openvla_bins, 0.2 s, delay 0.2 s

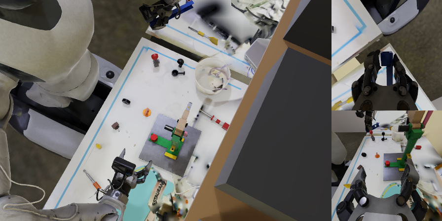R -95 157 1044, 38 -77 51, 91 40 -8, 99. L -51 -387 1338, -45 46 77, -48 -85 23, 33. Camera 1199, 0 -29 -96

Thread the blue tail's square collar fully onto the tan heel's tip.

128 128 128 128 128 128 212 127 142 110 125 102 114 0
